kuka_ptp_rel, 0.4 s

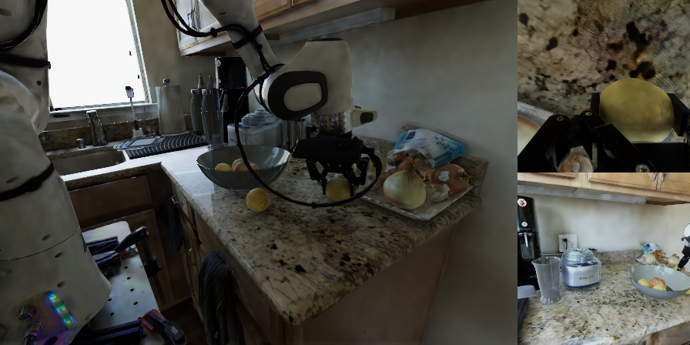R joints -6 18 -4 -130 15 161 -48, 578 -114 53, 22 1 -98, -39 92 -8, 64. Camera 105 -472 333, 51 78 -36, 82 -57 -5

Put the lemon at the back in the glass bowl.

PTP_REL {A1 1.74, A2 -6.26, A3 1.08, A4 -3.11, A5 -4.31, A6 -4.25, A7 5.12}
GRIP(23.9)
